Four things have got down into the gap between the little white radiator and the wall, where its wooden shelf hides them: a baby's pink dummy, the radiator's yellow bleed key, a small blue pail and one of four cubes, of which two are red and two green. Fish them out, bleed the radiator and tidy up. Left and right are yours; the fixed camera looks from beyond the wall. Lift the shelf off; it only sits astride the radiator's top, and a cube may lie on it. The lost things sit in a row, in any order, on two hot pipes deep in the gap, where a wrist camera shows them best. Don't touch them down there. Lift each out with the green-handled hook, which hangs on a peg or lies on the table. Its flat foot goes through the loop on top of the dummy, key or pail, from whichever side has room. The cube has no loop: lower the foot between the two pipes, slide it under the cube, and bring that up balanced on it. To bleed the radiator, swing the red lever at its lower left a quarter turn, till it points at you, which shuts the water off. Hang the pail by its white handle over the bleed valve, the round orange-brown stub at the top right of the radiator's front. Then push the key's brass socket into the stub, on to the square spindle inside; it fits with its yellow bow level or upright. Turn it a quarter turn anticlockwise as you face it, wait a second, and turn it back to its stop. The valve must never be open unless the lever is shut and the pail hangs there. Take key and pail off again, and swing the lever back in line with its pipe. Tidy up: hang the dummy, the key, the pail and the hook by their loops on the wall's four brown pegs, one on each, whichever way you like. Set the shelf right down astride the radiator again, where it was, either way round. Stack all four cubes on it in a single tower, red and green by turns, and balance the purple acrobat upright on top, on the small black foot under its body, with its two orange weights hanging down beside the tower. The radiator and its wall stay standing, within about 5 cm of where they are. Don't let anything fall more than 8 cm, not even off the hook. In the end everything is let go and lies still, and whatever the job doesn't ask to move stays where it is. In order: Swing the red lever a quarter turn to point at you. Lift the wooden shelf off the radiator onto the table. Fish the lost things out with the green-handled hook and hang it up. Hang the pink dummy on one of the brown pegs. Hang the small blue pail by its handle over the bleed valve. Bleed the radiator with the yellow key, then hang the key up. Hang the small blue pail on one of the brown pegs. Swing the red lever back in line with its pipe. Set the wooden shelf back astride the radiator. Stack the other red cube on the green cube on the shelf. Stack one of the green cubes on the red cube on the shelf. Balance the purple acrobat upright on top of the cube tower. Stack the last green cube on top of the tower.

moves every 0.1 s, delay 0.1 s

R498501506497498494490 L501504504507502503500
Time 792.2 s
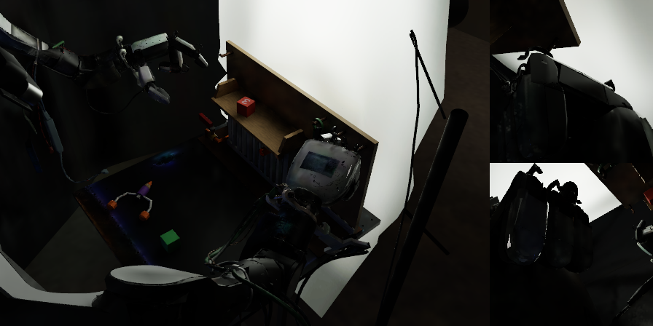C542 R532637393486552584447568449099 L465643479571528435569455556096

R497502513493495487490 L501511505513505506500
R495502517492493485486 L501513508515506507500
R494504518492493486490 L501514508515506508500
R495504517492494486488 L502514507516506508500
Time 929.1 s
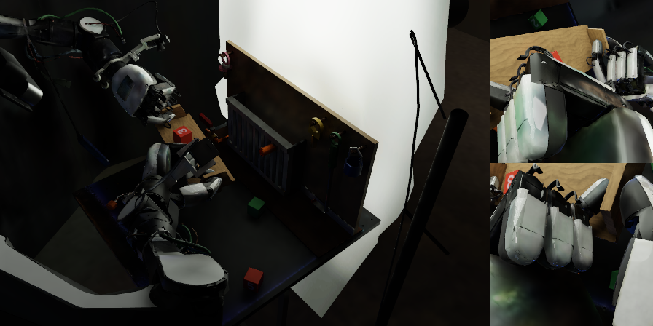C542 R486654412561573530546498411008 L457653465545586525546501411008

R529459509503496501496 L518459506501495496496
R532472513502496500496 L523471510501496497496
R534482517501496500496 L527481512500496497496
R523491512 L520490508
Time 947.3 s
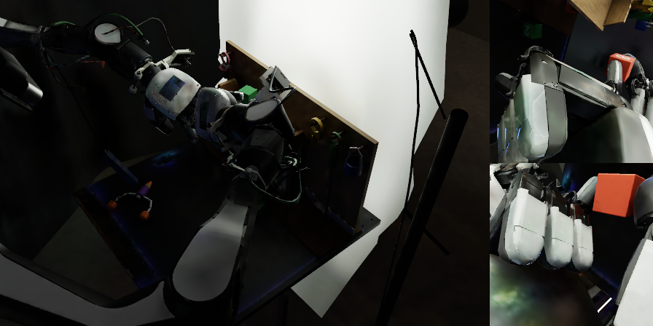C542 R501638429525591533578500438028 L464658449501600497585497447048

R489490526501500499490 L478515499494497505505
R490490529500502499490 L475518495492497505505
R488487536 L468524494490496508505
R488489526 L478515497494497506505
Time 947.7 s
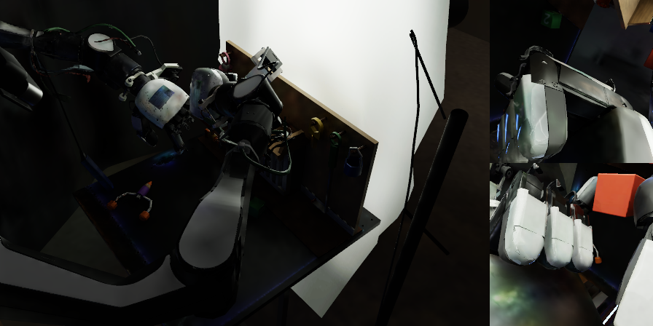C542 R499635439526591532577500436028 L455665447495599487587498451049

R488490526501500500490 L478514497494497505505
R490490530 L475518495492496505500
R489487536501502499490 L468524494490496508500
R494494532 L469523495491496508500
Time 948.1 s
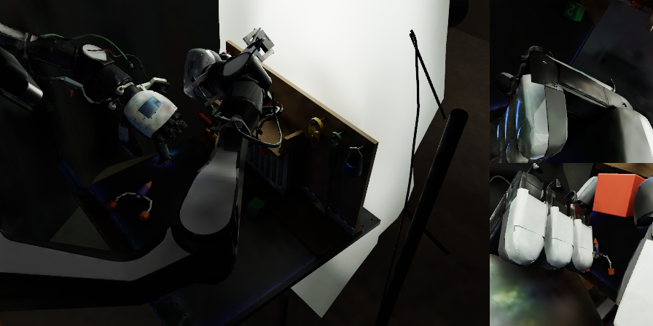C542 R496631449527591532576500435028 L446672445489597476589499454050

R500501524 L473519496492496507500
R507505516499500501490 L477516497493496506500
R508507510 L483512498495497504500
R508505509 L489508498497499503500
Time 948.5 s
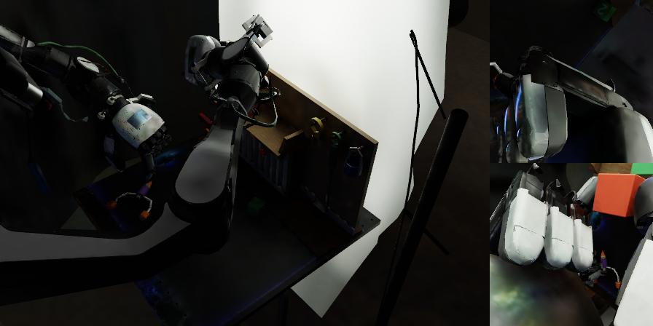C542 R497630458527590533575501434028 L437679443483592466591502458050

R507505509 L494505498
R507504507 L497503499499500501500
R506504506 L498502498
R505504505 L498502498498500500500
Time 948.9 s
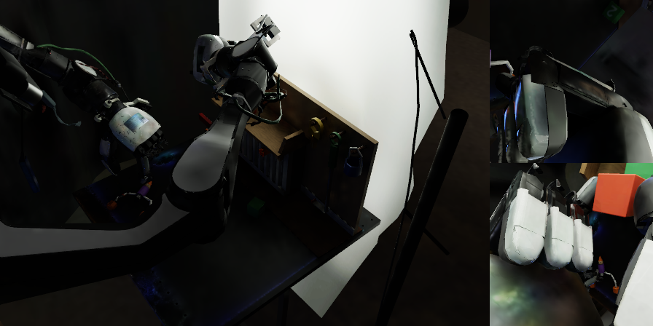C542 R500631460527591533575501434028 L435681443481591464591503459050

R504503504 L498502499
R504503504
R505503504
R504503504
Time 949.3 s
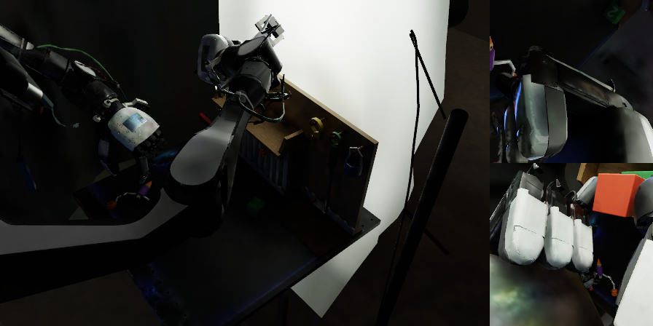C542 R502632462527591533575501434028 L434681443481591463591503460050

R501503502
hold
hold
hold
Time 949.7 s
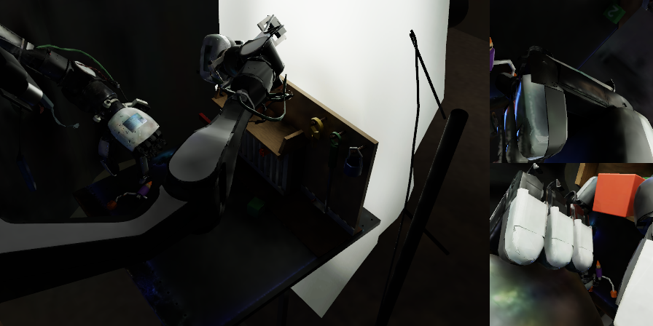C542 R503632463527591532575501434028 L434681443481591463591503459050

hold
R501503500 L514504494500499500490
R502504501 L527508488501498500490
R502504501 L527508486500499500494
R501505501 L514512488499501500491
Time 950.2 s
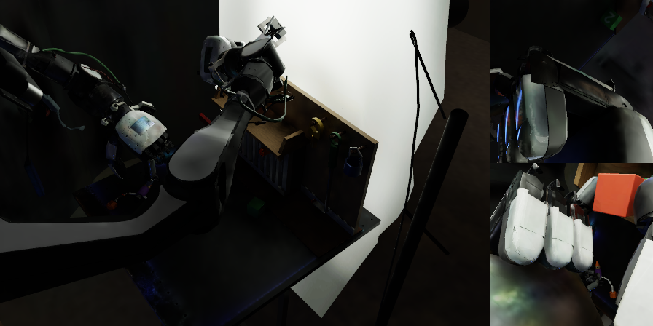C542 R503633463527591532575501434028 L439683441481591463592503461046

R501506501 L504518494500501500493
R501505500 L500521498500500501491
R500502500 L499521497499500501494
R500500500500500499523 L500516497499500501477
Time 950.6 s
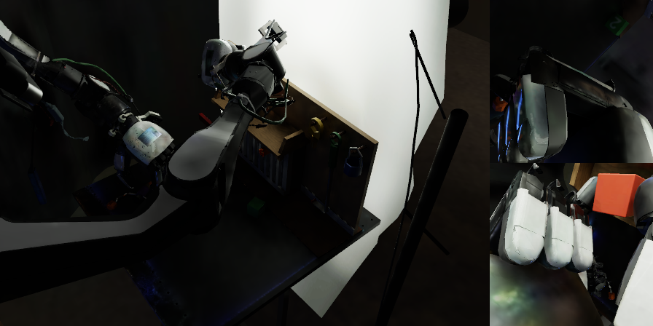C542 R503635463527591532576501435028 L442690440482591464592503461035

R500500500500500499523 L500510497499500501479
R501500500500500500519 L500505498500501500474
R500500500500500500511 L500503498500501500483
R500500500500500500508 L500503498500501500487
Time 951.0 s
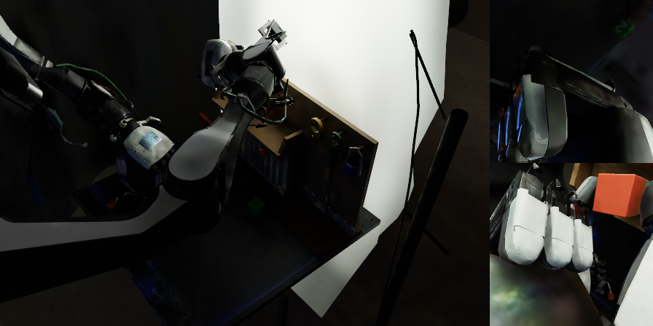C542 R503635463527591532576501435038 L441692440482591462592502461017

R500500499500500500506 L501503498500500500487
R501500499500500500505 L501503498500500501487
R500500500500500500505 L500503498
R500500500500500500505 L501502498
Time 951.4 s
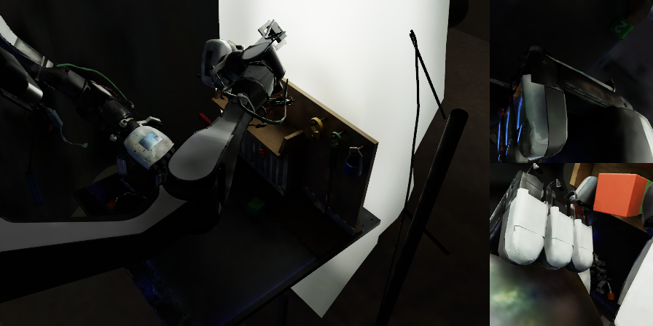C542 R503635463527591532576501435040 L441692440482590461592502461017

R496488495500501500505 L501502498
R492476491501501500505 L501502498
R489473488502500499505 L501502499
R489478486502499499505 L500503499
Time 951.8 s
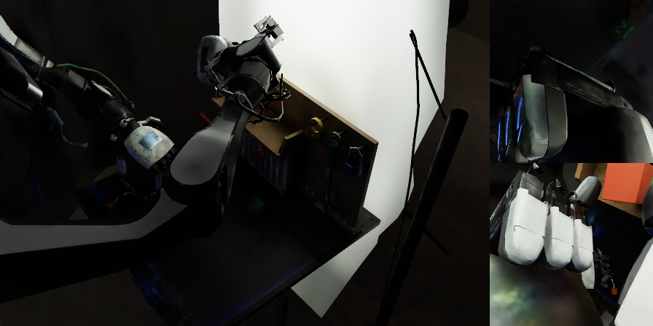C542 R500629461527591532575501434041 L441692440481590461592502461017

R493501480501499499506 L500503499
R496520475500499500506 L501502498
R499532472498499500505 L501502498
R501533471498500500507 L501502498
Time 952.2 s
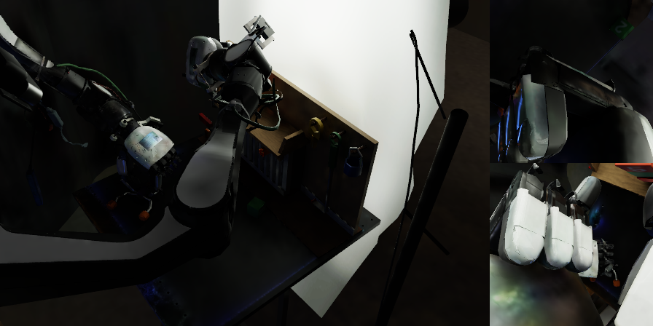C542 R496631454527590534577501436042 L441692440481590461592502461017

R502531472500500500506 L501502499
R502529473500500501506 L501502499
R504531473499500501507 L500503499
R505532474499500501507 L500503499
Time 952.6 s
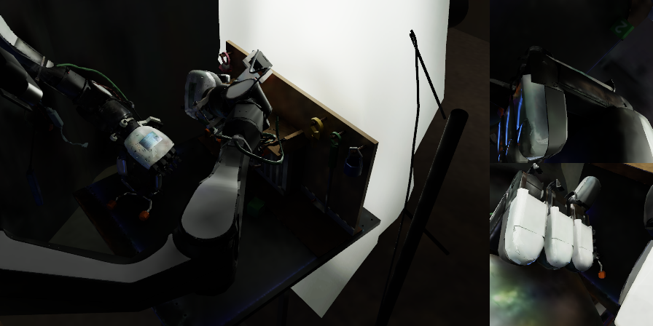C542 R496643445527590534578500437044 L441692440481590461592502461017

R505532474499500501506 L501502499
R508533476498500501507 L501502499
R510533477498500501506 L501502499
R511533479499500501506 L501502498
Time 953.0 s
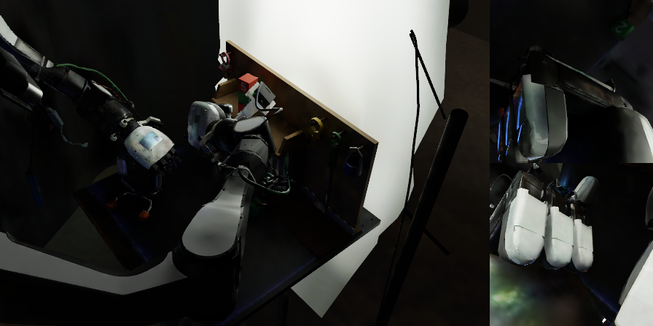C542 R497654437526590535579500439046 L441692440481590461592502461017

R511535480499499501506 L500502498
R513535482498499501506 L500502498
R512533485498499501505 L501502499
R508521491499500501505 L501502500
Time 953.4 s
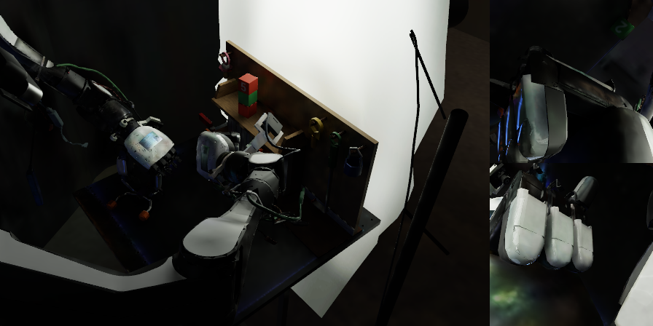C542 R501667430526590535581500441048 L441692440481590461592502461017

R506517494499500502505 L501502499
R506515495 L501502499
R507515495 L501502499
R506514495 L501502499
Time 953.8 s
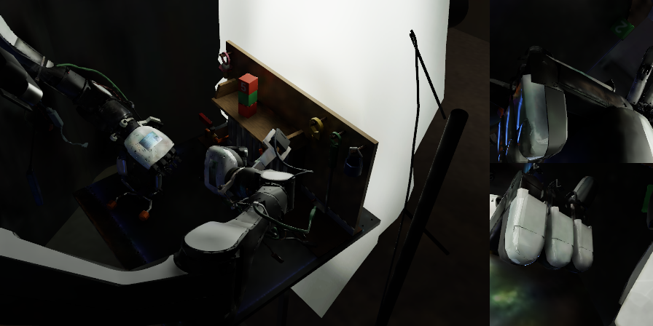C542 R504673428524590535581501441048 L441692440481590461592502461017

R504511497 L500502498
R503509497 L500502498
R502508497500499500500 L501502498
R502506498 L501502499
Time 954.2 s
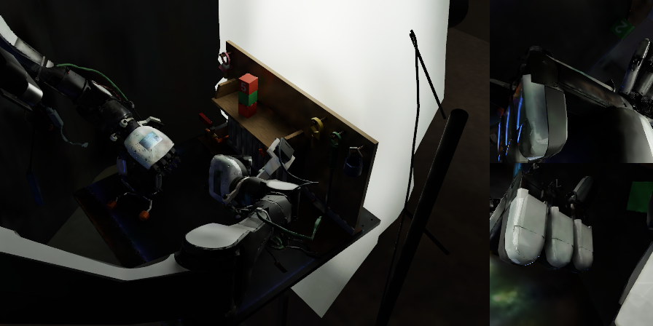C542 R506677426524591535581501441048 L441692440481590461592502461017

R502506498 L501502499
R502507498 L501502499
R502506498 L501502499
R501504499 L501502499
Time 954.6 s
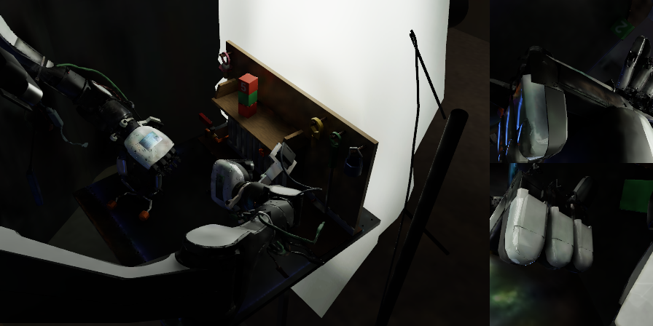C542 R507679425524591535581501442048 L441692440481590461592502461017

L501502499
L501502499
L501502498
L500502498
L500502498
L501502499
L501502500
L501502499
L501502499
L501502499
L501502499
L501502498
R500511500500500500496 L503493501508503496490
R501522500 L505484504514505492490
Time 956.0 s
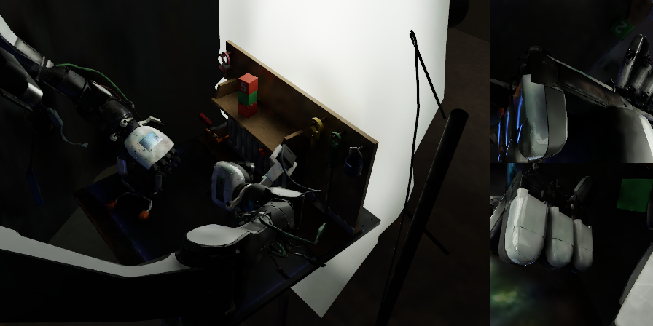C542 R507680425524590535581501442049 L442692440482591463592502460016

R500530499499499500494 L504479507517506491490
R498531500499499501495 L502478508516506491490
R497519501499500501460 L502479510516505491490
R497508502499500501460 L502481509516505491490
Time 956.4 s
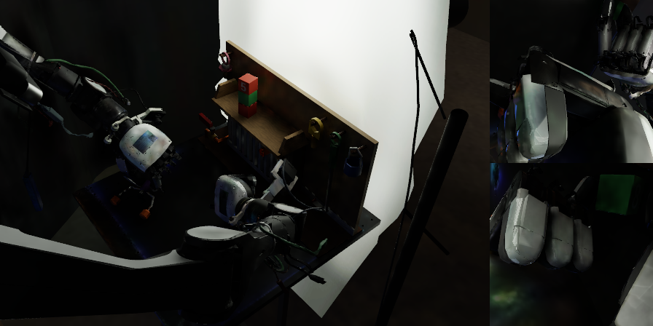C542 R508690425525591535581500442040 L444687440491599487587501451016

R498501502500500500470 L503483508515505491490
R499500501500500500475 L503484507514505491490
R499499501500500500475 L502486508514505491490
R500499501500500500475 L501488508514505491490
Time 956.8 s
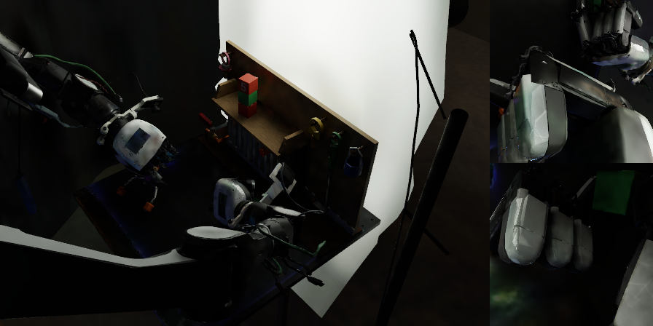C542 R507691425524591534582500442028 L447681443505599510582502443016

R502484501 L501489507512504491490
R503470501 L501490506510504491490
R504469501 L500493504506503494490
R501468501502502498490 L501493505507503494490
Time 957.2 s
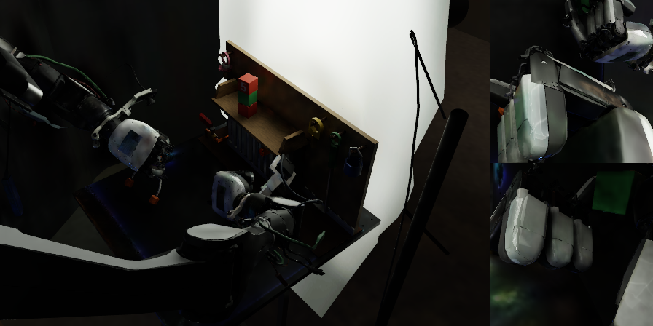C542 R507685426523591534582501442028 L449678445519594527578502438016

R494467502 L503492507510504492490
R492471502 L502494505507503493490
R490469506 L502495504505503494490
R488469507500502499490 L503495505507504492490
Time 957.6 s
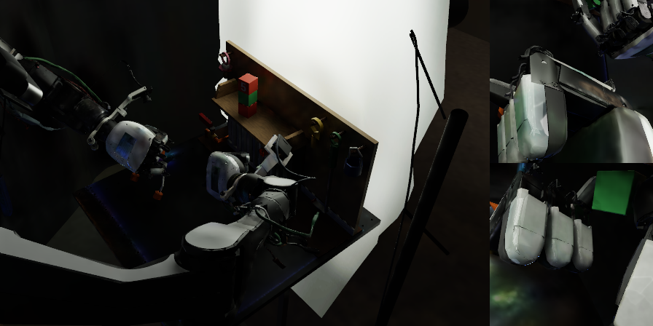C542 R504674427524591534581501441028 L450676447530588537574503433016

R485468509 L504495505507504492490
R485465512 L503497505506503493490
R486465512502501499490 L505495506507504491490
R488466512 L504496505507504492490
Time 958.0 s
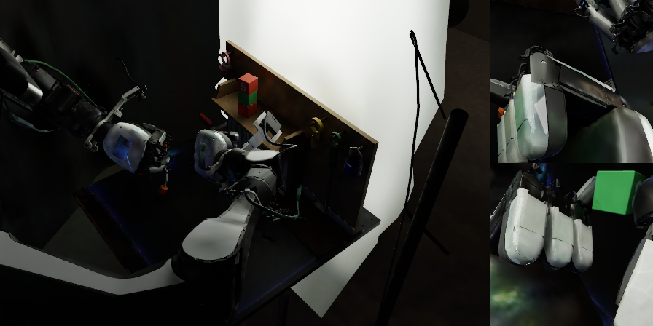C542 R499663430525591532579500439028 L452674449542578546571503429016

R488467514 L504497506506504492490
R489467517501501499490 L505497506506504491490
R489466519 L505497507507504491490
R489465521 L505498506507504490490
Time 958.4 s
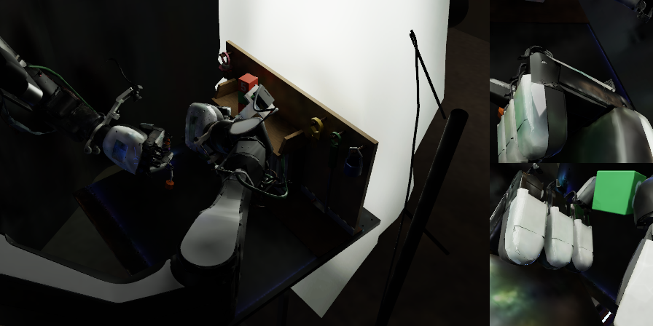C542 R495651435525591531577500437028 L454672452554567551566503425016

R491465522 L506498506506504490490
R494468521501500499490 L505500506505504491490
R497468522 L505499506505504491490
R497468523 L505499506505504491490
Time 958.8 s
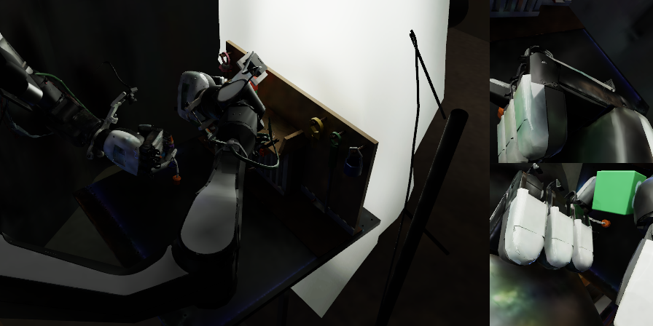C542 R493639443526591532577501436028 L456672454566553554562503421016

R497469523501501499490 L505499504505504492490
R498470525 L504500503503503495490
R500469526 L502500502501501497490
R500473523 L501498502
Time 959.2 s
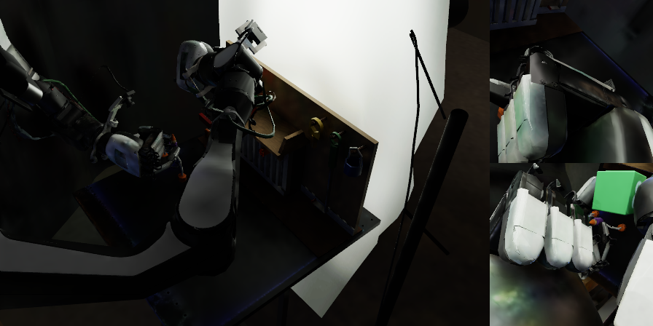C542 R493627451527591532576500435028 L458672455572544554559503419016

R506487521 L501497502
R511500517 L501497502
R513506514 L500497503
R512507510 L500497502
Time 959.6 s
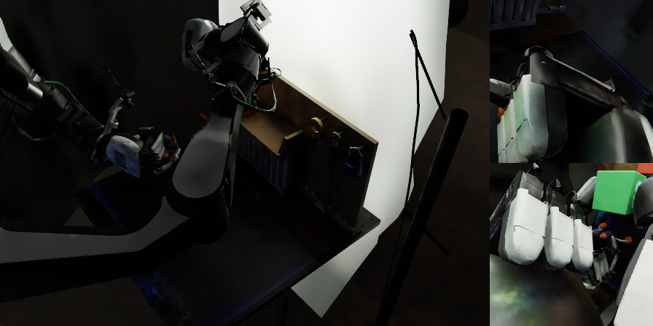C542 R496622458527590533576501436028 L458672455572543554558503419016

R510504508 L500497502
R506503507 L500498501
R505503506
R505503505
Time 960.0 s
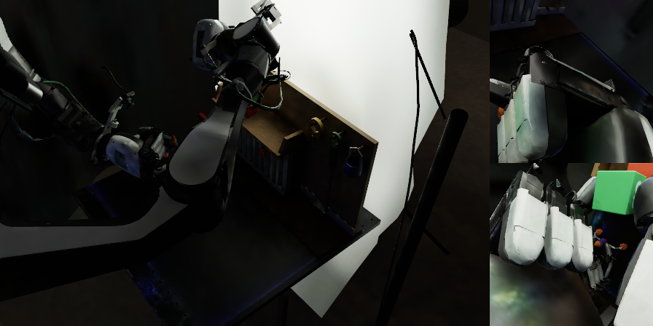C542 R500624461527591533576500435028 L458672455573543553558502419016

R504503503
R504502503
R504502504
R504502504
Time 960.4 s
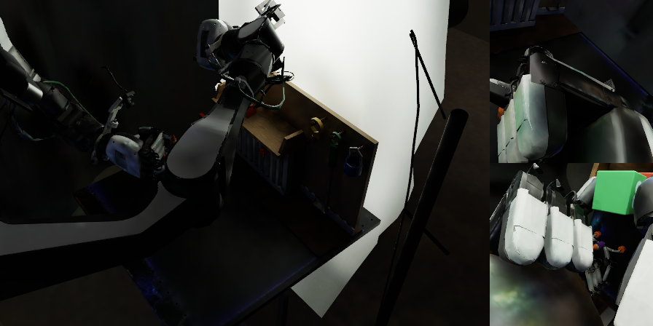C542 R502624462527591533576500435028 L458672455573543553558502419016

R502502502
hold
hold
hold
